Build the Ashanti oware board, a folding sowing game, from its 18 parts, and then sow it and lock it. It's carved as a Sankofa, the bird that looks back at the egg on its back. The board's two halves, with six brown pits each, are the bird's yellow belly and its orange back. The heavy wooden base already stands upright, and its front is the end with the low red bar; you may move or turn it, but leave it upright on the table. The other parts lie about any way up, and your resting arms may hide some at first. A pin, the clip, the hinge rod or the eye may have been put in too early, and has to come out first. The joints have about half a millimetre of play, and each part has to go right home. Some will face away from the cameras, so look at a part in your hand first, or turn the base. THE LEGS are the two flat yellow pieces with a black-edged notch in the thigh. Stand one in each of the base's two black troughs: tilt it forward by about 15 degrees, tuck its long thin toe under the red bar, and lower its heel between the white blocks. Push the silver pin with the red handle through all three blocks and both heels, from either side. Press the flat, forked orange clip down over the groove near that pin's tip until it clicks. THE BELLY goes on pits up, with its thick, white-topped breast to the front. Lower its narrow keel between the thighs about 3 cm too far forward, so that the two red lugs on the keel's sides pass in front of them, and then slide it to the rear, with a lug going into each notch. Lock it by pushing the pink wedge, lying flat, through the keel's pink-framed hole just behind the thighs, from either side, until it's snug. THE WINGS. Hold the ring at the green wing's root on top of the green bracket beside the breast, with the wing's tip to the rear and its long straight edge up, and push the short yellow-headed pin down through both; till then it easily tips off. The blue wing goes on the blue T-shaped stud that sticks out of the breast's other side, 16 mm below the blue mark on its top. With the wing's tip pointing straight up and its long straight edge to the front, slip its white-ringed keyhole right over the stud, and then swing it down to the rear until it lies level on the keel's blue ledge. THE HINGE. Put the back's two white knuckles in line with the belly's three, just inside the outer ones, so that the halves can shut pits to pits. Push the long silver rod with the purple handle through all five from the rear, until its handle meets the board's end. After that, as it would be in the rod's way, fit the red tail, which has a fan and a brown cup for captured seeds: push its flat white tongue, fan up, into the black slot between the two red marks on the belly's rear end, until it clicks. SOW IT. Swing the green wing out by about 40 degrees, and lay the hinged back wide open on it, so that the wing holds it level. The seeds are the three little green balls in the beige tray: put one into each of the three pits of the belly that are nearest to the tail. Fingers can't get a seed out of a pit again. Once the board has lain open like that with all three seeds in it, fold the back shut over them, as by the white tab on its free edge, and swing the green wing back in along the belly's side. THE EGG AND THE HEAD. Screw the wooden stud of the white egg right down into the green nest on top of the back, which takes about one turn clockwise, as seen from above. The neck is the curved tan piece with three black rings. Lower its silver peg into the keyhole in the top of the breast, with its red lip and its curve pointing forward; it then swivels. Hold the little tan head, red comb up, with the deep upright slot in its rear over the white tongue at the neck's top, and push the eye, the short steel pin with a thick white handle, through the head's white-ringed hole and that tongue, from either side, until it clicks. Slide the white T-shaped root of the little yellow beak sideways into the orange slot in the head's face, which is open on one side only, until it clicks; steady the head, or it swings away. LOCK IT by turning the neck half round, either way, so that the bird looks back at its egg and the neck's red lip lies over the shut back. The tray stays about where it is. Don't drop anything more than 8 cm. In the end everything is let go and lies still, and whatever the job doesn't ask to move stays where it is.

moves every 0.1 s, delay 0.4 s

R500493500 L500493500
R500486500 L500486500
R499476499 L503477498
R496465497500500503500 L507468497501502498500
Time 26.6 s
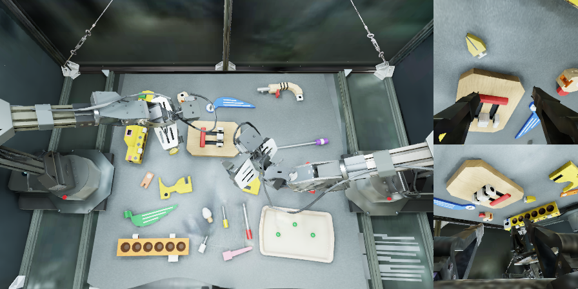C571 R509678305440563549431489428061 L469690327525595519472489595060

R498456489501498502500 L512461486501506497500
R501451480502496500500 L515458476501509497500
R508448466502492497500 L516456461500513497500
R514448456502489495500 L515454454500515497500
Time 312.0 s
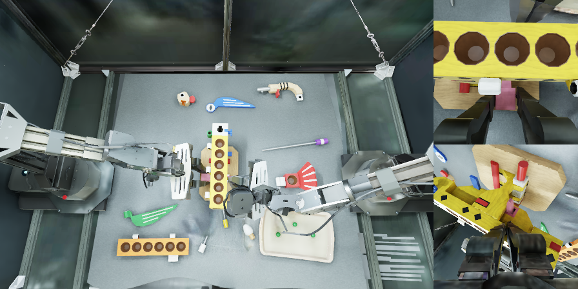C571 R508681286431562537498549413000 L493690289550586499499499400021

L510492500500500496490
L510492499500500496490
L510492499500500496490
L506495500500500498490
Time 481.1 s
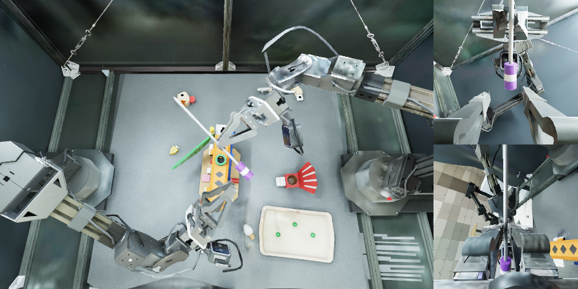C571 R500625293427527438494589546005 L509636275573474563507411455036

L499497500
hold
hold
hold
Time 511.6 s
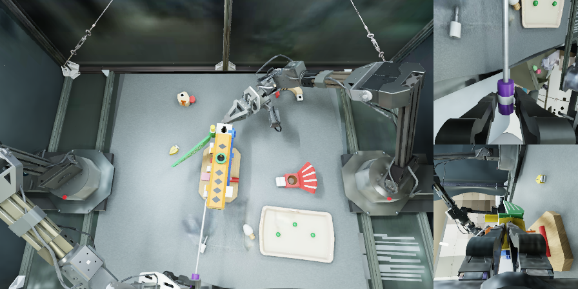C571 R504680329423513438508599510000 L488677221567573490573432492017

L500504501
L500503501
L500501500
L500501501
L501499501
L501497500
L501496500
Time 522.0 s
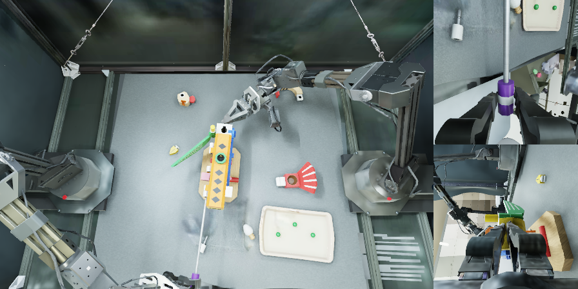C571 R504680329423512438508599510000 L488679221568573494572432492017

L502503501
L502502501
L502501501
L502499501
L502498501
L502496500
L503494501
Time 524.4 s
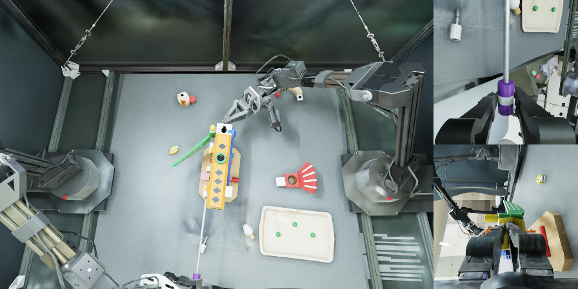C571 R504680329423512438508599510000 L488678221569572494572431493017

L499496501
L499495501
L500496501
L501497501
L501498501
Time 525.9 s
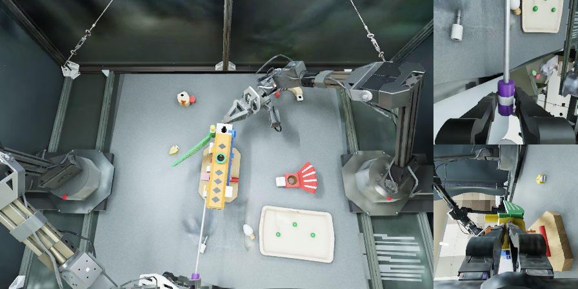C571 R504680329423512438508599510000 L488678221569573494572431493017

L500505501
L499505500
L499505500
L500504500
L499505500
L500505501
L499505500
L500505501
L499505500
L500505501
L500504501
L499505500
L499505500
L500505501
L499505500
L499505500
L500505501
L500505501
L499505500
L499505500
L499505500
L499505500
L500505501
L499506500
L499505500
L499505500
L500505501
L500505501
L499504500
L499505500
L500505501
L499505500
L500505501
L500505501
L499505500
L499505500
L499505500
L500506501
L499505500
L499505500
L499505500
L499505500
L499505500
L500505501
L499505500
L500505501
L499506500
L499505500
L499505500
L499505500
L499505500
L500505501
L499504500
L499505500
L499505500
L499505500
L500505501
L499505500
L500505501
L501503501
L502501499501498502490
L503499500502498502490
L504498499502498501490
L505500500
L505501500
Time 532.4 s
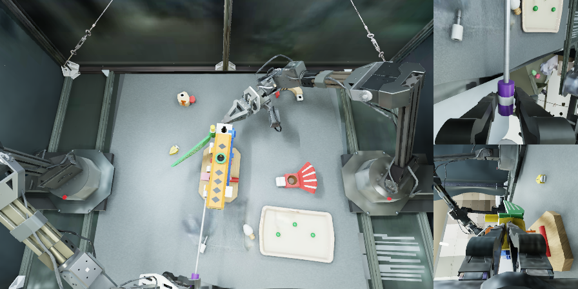C571 R504680329423512438508599510000 L487678221568573494572432492017

L504502502
L505502502
L504503502
L504505502
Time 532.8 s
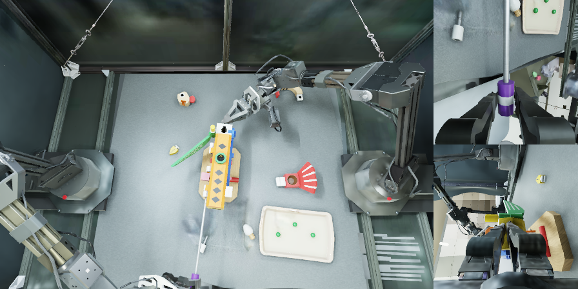C571 R504680329423512438508599510000 L488677221568574496573432493017

L504505502
L504507502
L503509502
L502511503
L502511503
L501512503
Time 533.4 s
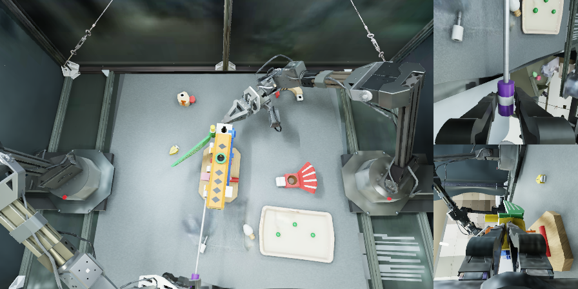C571 R504680329423512438508599510000 L488677221568573496573432493017

L501510502
L501509503
L501507502
L500505502
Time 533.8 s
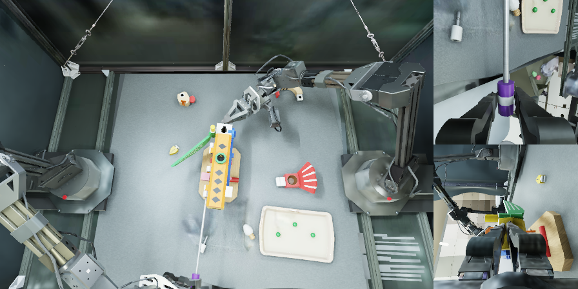C571 R504680329423512438508599510000 L488678221568573496572431492017

L500503503
L500503503
L500501503
L500499503
L501497503
L501495502
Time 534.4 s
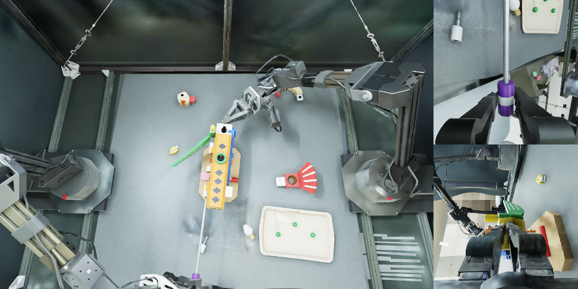C571 R504680329423512438508599510000 L488678221568573496573432492017

L502497502
L502499502
L502501502
L501503502
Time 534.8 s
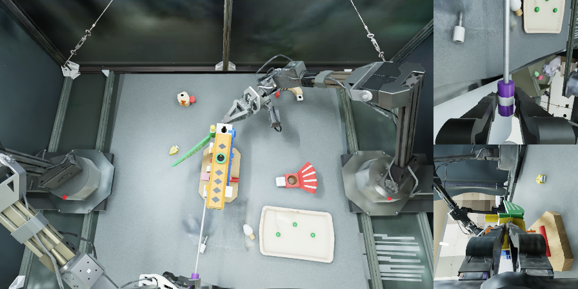C571 R504680329423512438508599510000 L487678221567574496573433491016

L501504503
L501505503
L500505502
L500505502
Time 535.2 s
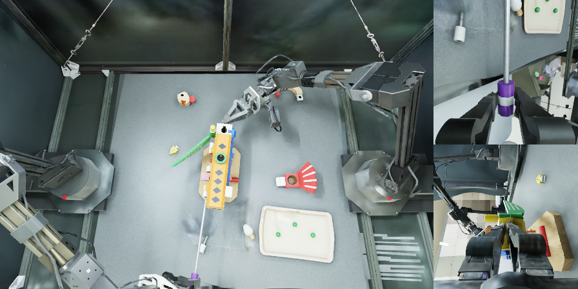C571 R504680329423512438508599510000 L487678221568574496573432492016

L500505502
L500505502
L500505502
L500505502
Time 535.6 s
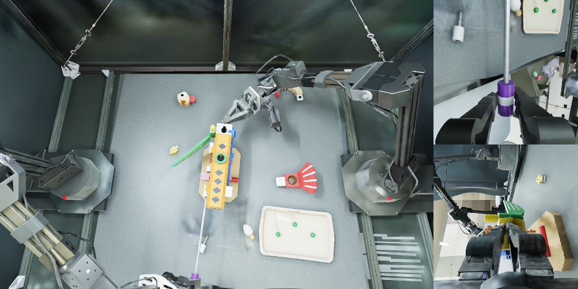C571 R504680329423512438508599510000 L487678221568573496573432492016

L500505502
L500505502
L500505502
L500505502
L500505502
L500505502
L501505503
L501505503
L500504502
L500505502
L500505502
L501505503
L501505503
L500504502
L500505502
L500504502
L501504502
L500504502
L500505502
L500505502
L500504502
L500504502
L500505502
L501504502
L500504502
L500505502
L500504502
L501504502
L501504502
L501505503
L500505503
L500505502
L501504502
L500503502501498502490
L500502501501498503490
L500501500502498504490
L501499499502498504490
L502500500501498503490
L502501498501499503490
L503503498501499503490
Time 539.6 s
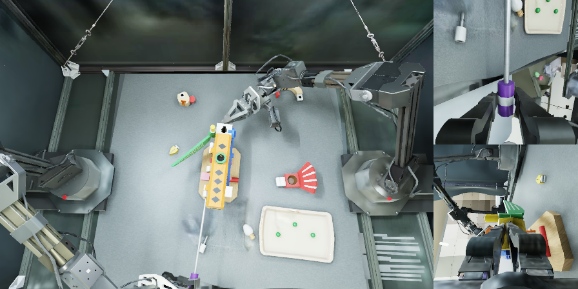C571 R504680329423512438508599510000 L487678222566575497574434492016

L503503498501499504490
L503503497501499504490
L503502498501499503490
L503502498501499503490
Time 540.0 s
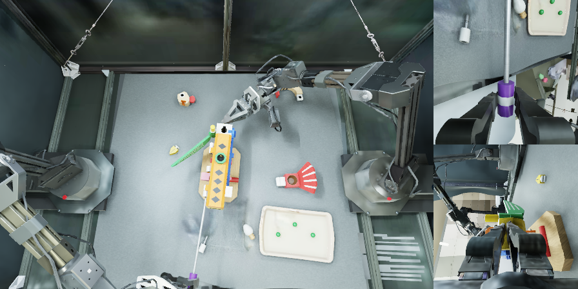C571 R504680329423512438508599510000 L486678222563577499577437491016

L503503497501499503490
L503502497501499503490
L503503497501500503490
L503503497
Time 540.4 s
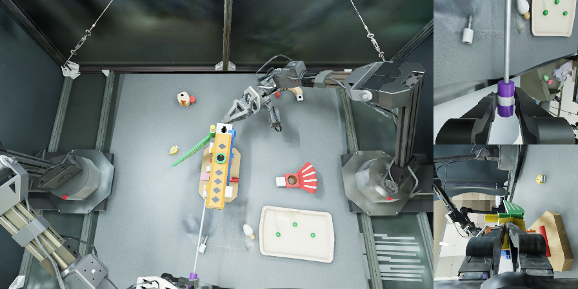C571 R504680329423512438508599510000 L486678222560580500580440491016

L503502497
L503502497
L503502497
L502502497
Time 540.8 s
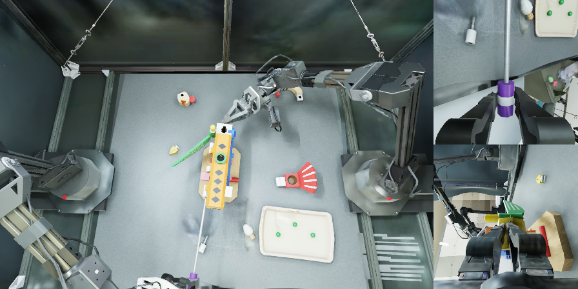C571 R504680329423512438508599510000 L486678222557582501582443490016

L502500497
L500499497
L500499498
L500499498
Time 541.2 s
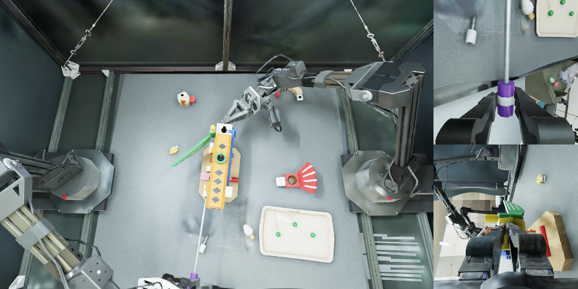C571 R504680329423512438508599510000 L487679222557582502582444490016

L499500498
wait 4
L499499496
L499498494
L499497492
L497496490
L496497490
L495498490
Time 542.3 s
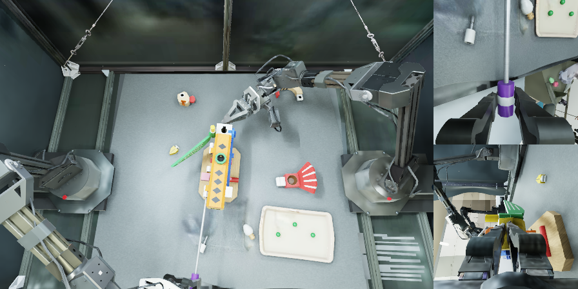C571 R504680329423512437508599510000 L487679221557582502582444491016

L495499490
L495499491
L494499491
L495499492
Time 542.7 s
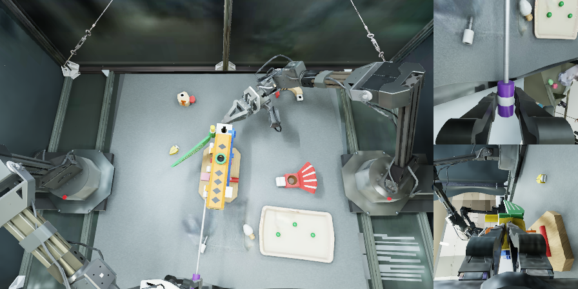C571 R504680329423512437508599510000 L488679221557582503582444492016

L496499493
L498498495
L499500498
hold
hold
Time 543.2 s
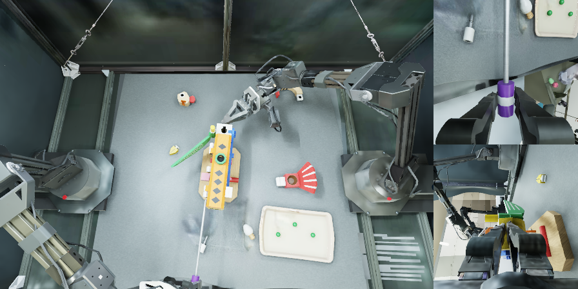C571 R504680329423512437508599510000 L487679220557582502582444491016

hold
L501499502501499500490
L501499504501498499490
L501498504
L501499503
L500500502
hold
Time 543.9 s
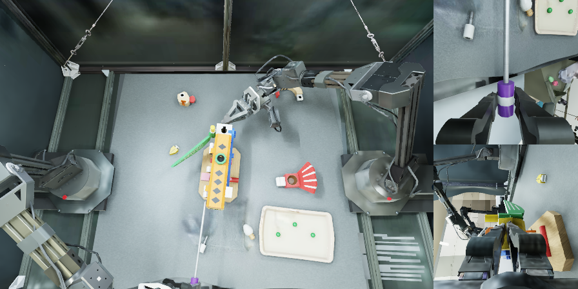C571 R504680329423512437508599510000 L487678219557582503582443492016

hold
L499500502
L500500502
hold
L500501503
L500501506500501501490
L500502507
L501501509
L502498510
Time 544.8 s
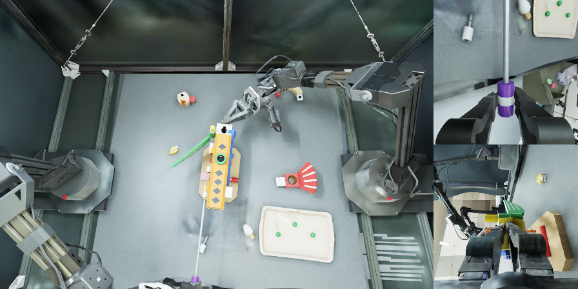C571 R504680329423512437508599510000 L488678220558582503582443492016

L502497510
L501497508
L501498506
L501498506
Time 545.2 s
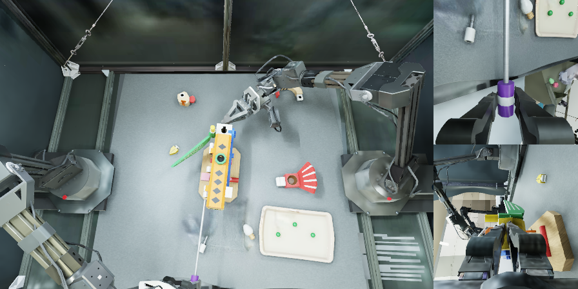C571 R504680329423512437508599510000 L487679221557582503582444491016

L502498507
L501498506
L501498506
L502498506
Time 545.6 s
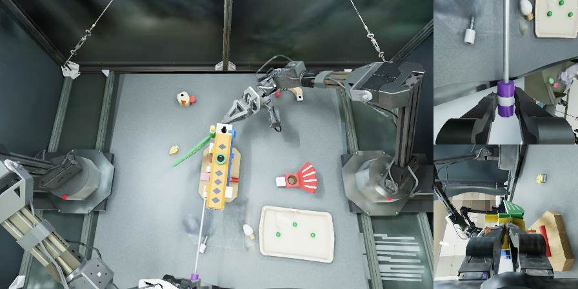C571 R504680329423512437508599510000 L487679221557582502582443491016

L503499506
L502500505
L503500505
L503500505
L503500504
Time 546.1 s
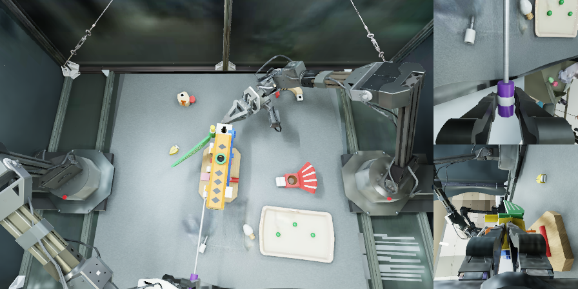C571 R504680329423512437508599510000 L487678221557582501582443491016

L502501505
L502501504
L502501504
L502501503
L502501503
L502501503
L502501503
L502501503
L502501503
L502501503
L502501503
L501501501
L501501498
L501501496
L500501494
L500501494
L500501494501500500490
L499501494
L498500494502500500490
L498502494
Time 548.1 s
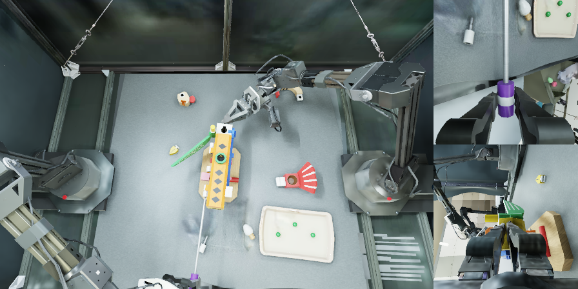C571 R504680329423513438508599510000 L487677222557582502582443491016

L498502494
L499503494
L499502494
L499501494
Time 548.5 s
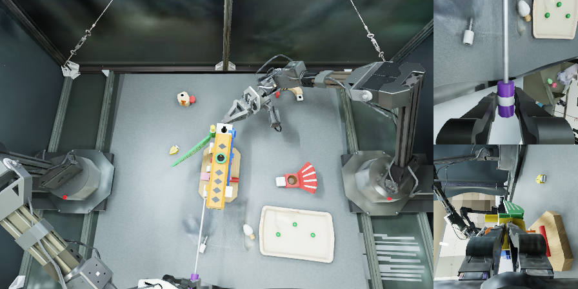C571 R504680329423513438508599510000 L487677222557582503582443491016

L498500494
L498500495
L498499495
L498499496
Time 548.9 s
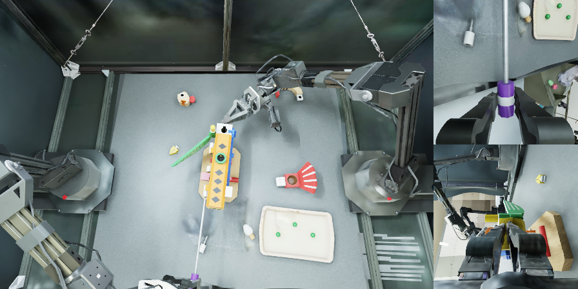C571 R504680329423513438508599510000 L487677222557582505582444491016

L498500494
L498501494
L497500495
L499500497
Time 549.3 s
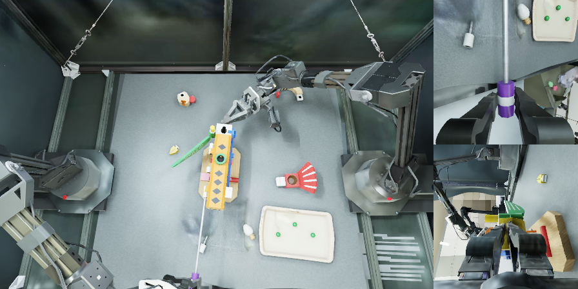C571 R504679328423512437508599510000 L488677222557582506582443490016

L498501498
L499500498
hold
hold
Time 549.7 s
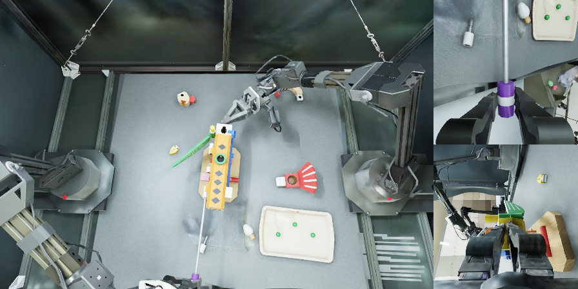C571 R504679328423512437508599510000 L488677221557582505582443491016

hold
hold
hold
hold
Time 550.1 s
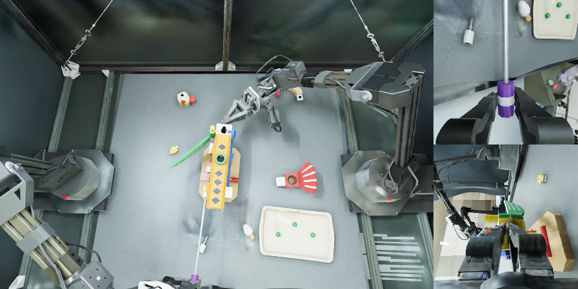C571 R504679328423512437508599510000 L487677221557582504582443490016

L501500501500499499490
L501500502
L502499502
L501500504
L500501506
L500501507
L500500508
L501498508
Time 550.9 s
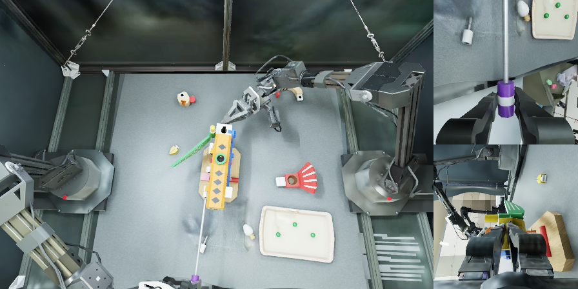C571 R504679328423512437508599510000 L488677221558581504581443491016

L501497507
L502497506
L501497506
L501497506
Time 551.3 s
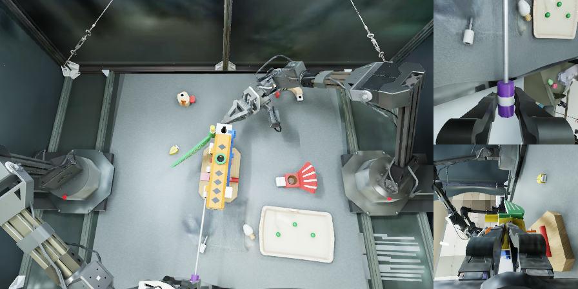C571 R504679328423512437508599510000 L487678221557582504582443490016

L501497506
L501498506
L502498505
L502499505
L502500505
